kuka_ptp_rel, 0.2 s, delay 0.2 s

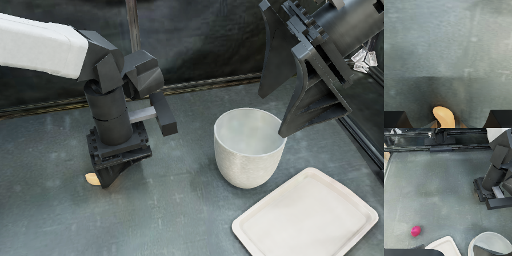R joints -1 72 72 -41 0 0, 21 -135 254, 5 75 -66, 100 -6 1, 74. L joints 22 132 102 -57 2 21, 184 103 15, -1 -7 -100, -100 -8 1, 36. Camera -300 51 537, 73 -18 -66, -24 -97 0

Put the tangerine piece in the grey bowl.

L: PTP_REL {A1 0.02, A2 -0.33, A3 -0.49, A4 0.30, A5 0.32, A6 -0.06}
L: GRIP(27.7)
